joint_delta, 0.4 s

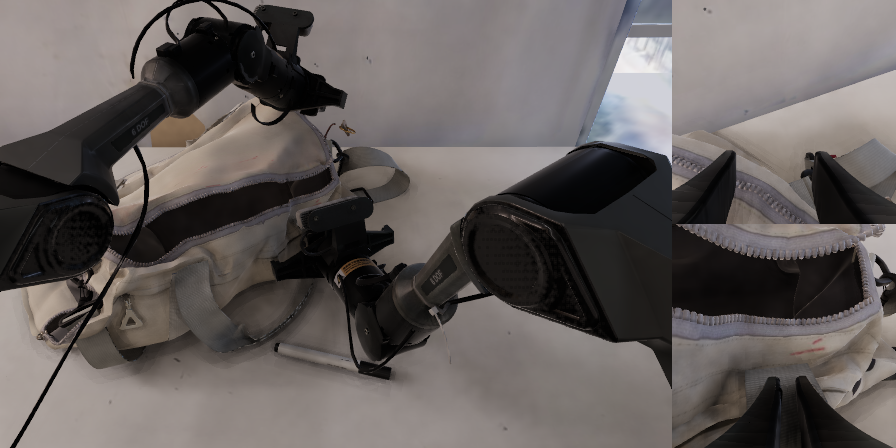R joints 39 138 -68 15 -57 -6, 482 12 48, 89 42 -18, 42 -91 1, 8. L joints -25 148 -148 0 40 0, 632 28 168, 74 -29 -60, -39 -92 -3, 41. Camera -6 -36 471, 76 3 -65, 3 -100 -1

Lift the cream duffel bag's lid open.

R501500501504516500499 L501374659504486493495
